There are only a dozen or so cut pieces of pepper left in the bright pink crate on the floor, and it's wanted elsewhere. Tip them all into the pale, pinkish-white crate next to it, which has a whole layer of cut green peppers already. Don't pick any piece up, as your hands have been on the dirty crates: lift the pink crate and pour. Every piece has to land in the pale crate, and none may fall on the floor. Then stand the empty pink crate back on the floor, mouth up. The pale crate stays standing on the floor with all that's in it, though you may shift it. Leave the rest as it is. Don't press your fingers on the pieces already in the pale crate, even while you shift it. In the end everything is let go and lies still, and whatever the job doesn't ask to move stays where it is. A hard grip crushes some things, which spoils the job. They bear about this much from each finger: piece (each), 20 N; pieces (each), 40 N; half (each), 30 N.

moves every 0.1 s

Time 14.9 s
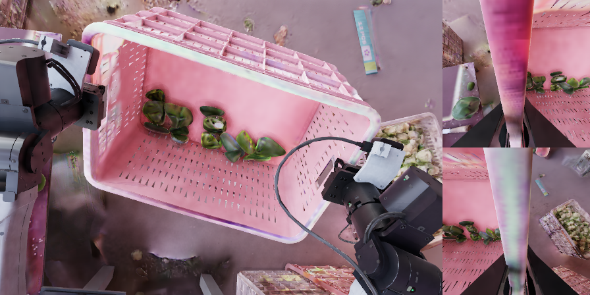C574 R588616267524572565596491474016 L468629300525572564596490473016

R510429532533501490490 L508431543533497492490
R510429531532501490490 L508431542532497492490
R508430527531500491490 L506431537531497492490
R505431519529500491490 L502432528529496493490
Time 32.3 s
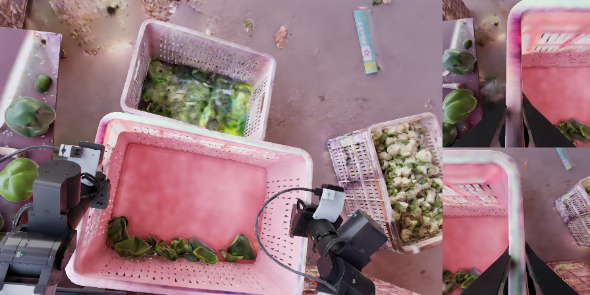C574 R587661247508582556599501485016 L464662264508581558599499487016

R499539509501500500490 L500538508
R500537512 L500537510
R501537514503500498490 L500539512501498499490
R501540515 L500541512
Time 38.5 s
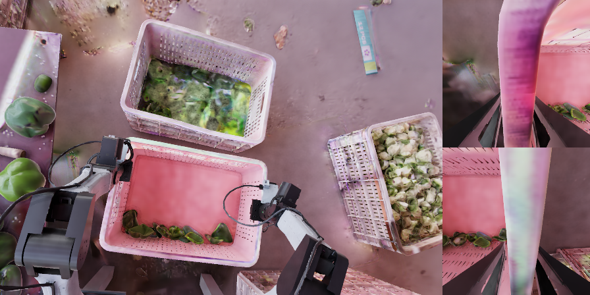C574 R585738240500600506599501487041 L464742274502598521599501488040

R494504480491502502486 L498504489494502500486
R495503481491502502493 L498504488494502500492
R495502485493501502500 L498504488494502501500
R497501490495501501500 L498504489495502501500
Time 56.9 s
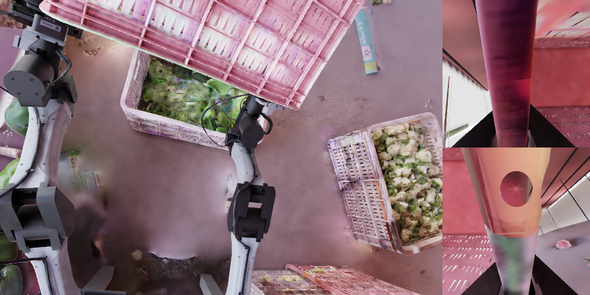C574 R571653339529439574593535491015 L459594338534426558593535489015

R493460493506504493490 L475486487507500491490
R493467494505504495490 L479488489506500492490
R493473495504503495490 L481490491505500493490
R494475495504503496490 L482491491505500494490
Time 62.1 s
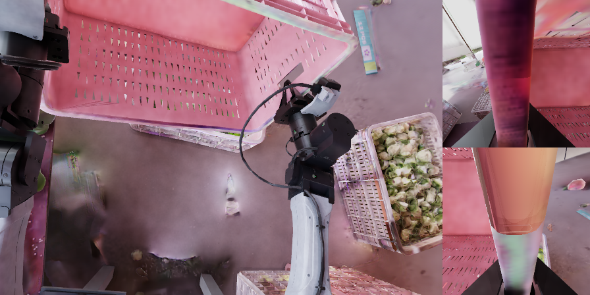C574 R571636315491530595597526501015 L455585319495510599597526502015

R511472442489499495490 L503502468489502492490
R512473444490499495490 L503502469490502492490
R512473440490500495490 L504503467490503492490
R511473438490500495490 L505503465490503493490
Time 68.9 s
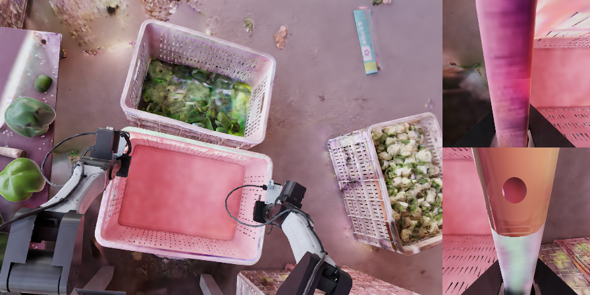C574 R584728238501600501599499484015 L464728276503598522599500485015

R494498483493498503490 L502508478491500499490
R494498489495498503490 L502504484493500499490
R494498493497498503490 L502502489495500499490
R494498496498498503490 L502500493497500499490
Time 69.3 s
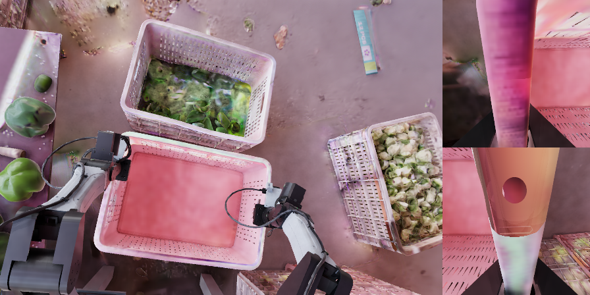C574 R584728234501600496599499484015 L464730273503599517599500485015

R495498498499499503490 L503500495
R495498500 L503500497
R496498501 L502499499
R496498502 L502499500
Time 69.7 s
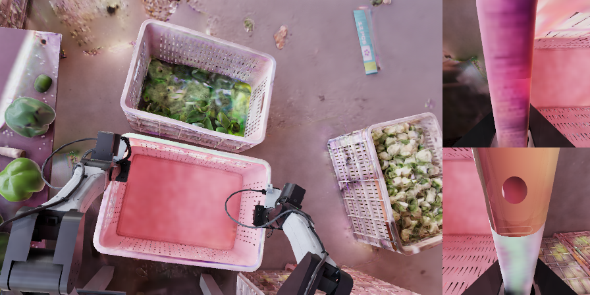C574 R584728233500600495599499484015 L463730272503599516599500485015

R496498503 L502499500
R497498503 L502499500
R497498503 L502499501
R497498503 L502499501
R497498503 L502499501
R497498503 L502499501
R497499503 L502499501
R497499503 L502499501
R497499503 L502499501
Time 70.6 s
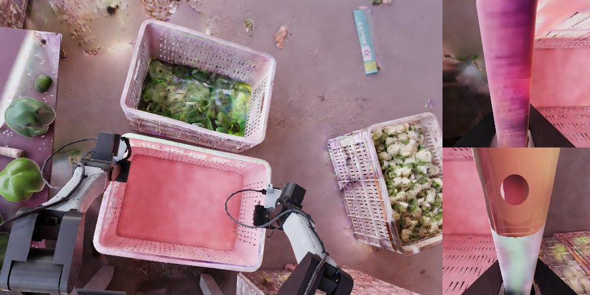C574 R584728233500600494599499485015 L464730272503599515599500485015

R497499502 L502499501
R497509502 L502510502
R497519503502499500490 L501520503
R497527503 L501529502
R496535502 L501535501501500499490
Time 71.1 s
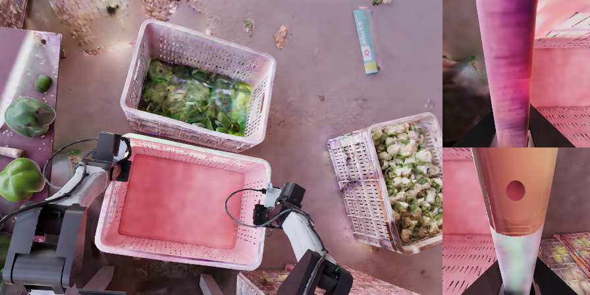C574 R584730234501600495599499485015 L464734272504599516599498485015

R496535499 L500532500
R496532498 L499526500
R496526497 L499519502
R496522498 L499516502
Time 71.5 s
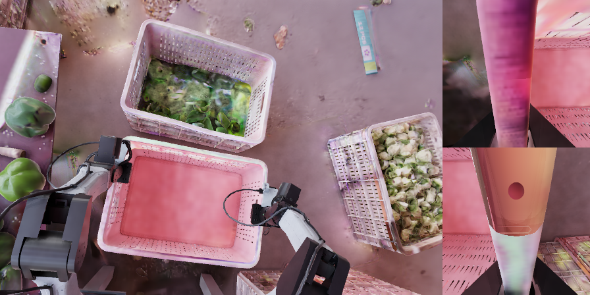C574 R584736234500600495599499486015 L464740272505599516599498486015

R495518497 L499512501
R495516496 L499509500
R495515495500501501540 L499508499499501501540
R495514495500501501540 L499508498499501501540
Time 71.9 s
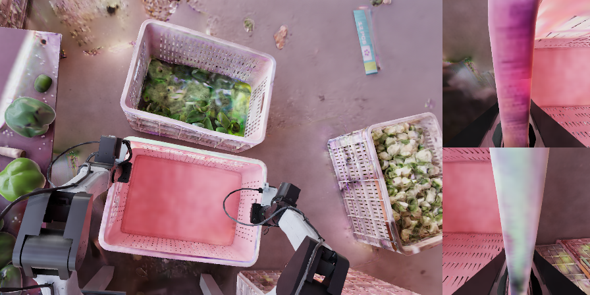C574 R584737235498600497599501485038 L463741272502599517599500485039

R496514493499501500534 L501507498499500499532
R500514492498501497505 L506507499499499496500
R500514489497501497500 L507506498499499496500
R499513487496501498500 L507504500500499496500
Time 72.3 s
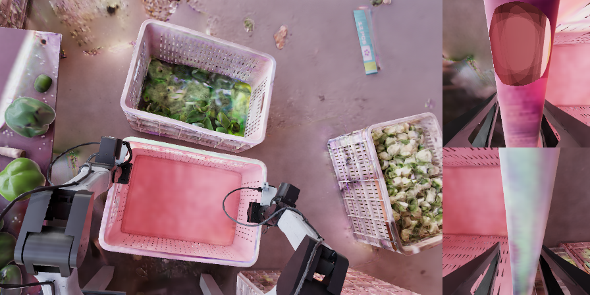C574 R583738236498600500599502485057 L462743271500599515599502484057

R499510488496501498500 L506501502501499496500
R502505493497501498500 L506499503501499496500
R502493496497500498500 L505488503501499497500
R501483495 L504477502
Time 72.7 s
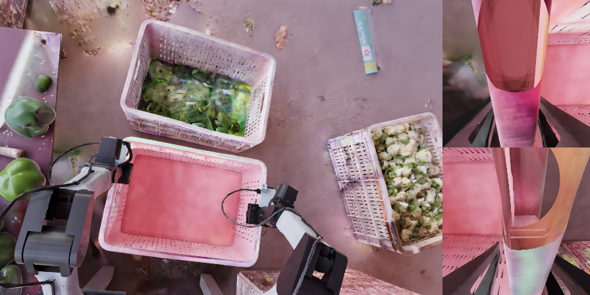C574 R583740235499600499599501485057 L463743271502599515599500484057

R501468496 L503459503
R501452496 L502440504
R501435501 L503424505
R500425504 L504418503
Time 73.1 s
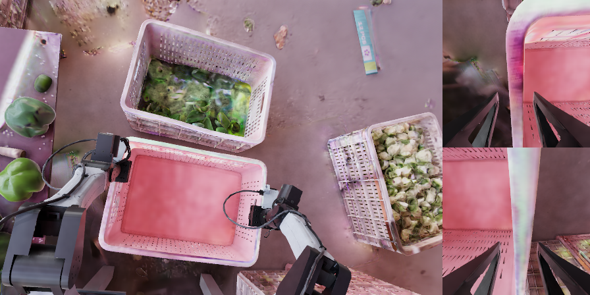C574 R583729233499600496599500485057 L463730272502599517599500485057

R497422505 L507420500
R493423502 L509423497
R490433498 L510433494
R489442495 L510442492
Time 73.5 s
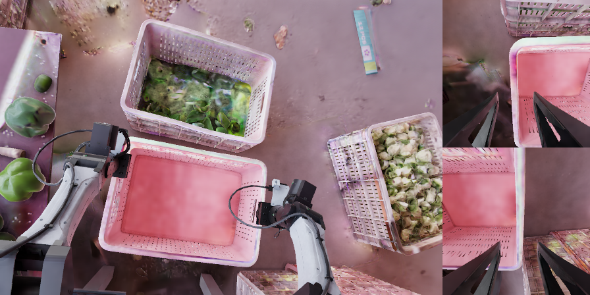C574 R583711236501600498599499485057 L465711274503598518599500485057

R491460494498500502500 L506460491
R493472495 L504472492
R496479497 L502479494
R498481500 L502480498
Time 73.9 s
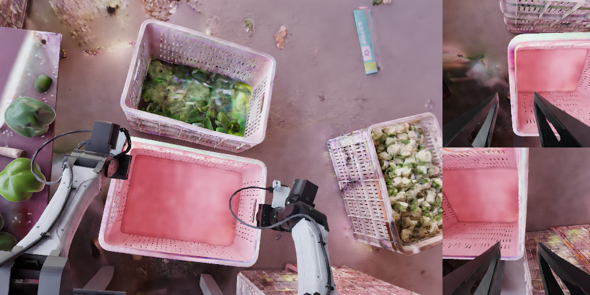C574 R581707234499600494599500485057 L466707272503599514599500485057

R499481503 L503479501
R499481504 L503479502
R500483504 L503481503503500499500
R499488503 L502486503
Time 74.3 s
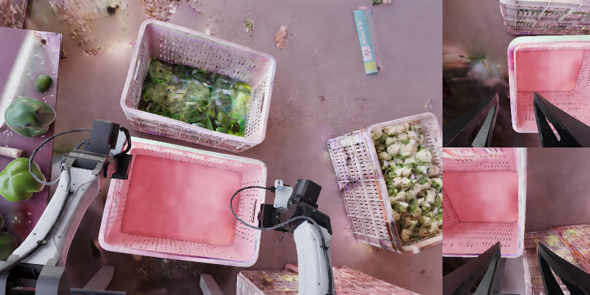C574 R581703235500600496599500485057 L466703272503599516599500485057

R499496501 L501494501
hold
L500502499
hold
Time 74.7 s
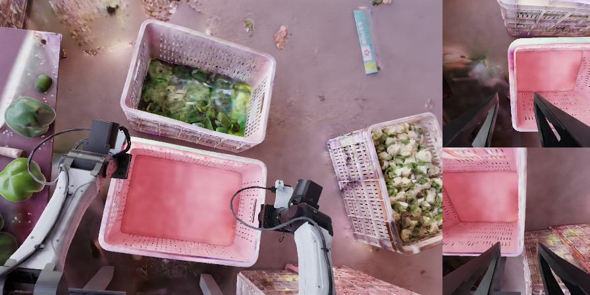C574 R581702235500600496599500485057 L466702272503599516599499485057

hold
hold
hold
hold
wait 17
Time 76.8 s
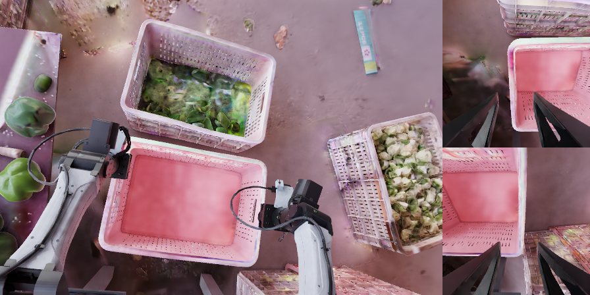C574 R581702235499600496599500485057 L466702272503599516599499485057

done
